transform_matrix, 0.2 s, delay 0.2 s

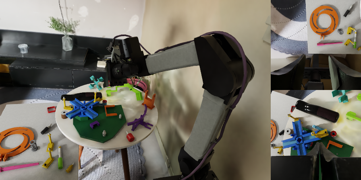R 387 -86 147, 69 49 -53, 42 -87 -25, 1. L 269 300 237, 42 0 -91, -1 -100 0, 47. Camera -269 -20 560, 80 -24 -55, -21 -97 11
right matrix: 0.588 0.421 0.691 0.387 0.053 -0.872 0.486 -0.086 0.807 -0.249 -0.535 0.147; gripper: 0.001
left matrix: 0.909 -0.008 0.416 0.269 -0.009 -1.000 0.001 0.300 0.416 -0.004 -0.909 0.237; gripper: 0.047

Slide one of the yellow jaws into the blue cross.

right matrix: 0.578 0.560 0.594 0.420 0.060 -0.755 0.653 -0.066 0.814 -0.342 -0.470 0.117; gripper: 0.002
left matrix: 0.910 -0.007 0.415 0.268 -0.009 -1.000 0.002 0.300 0.415 -0.005 -0.910 0.237; gripper: 0.048
